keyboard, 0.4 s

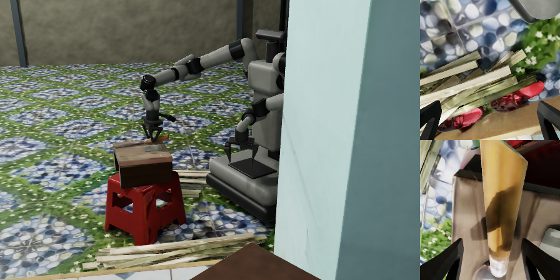R -265 641 1782, -9 100 -2, 50 3 -87, 53. L 129 673 1597, 1 100 -1, 98 -1 -18, 89. Camera 1032, 0 34 94, 100 0 0

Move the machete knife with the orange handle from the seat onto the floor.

L> x1
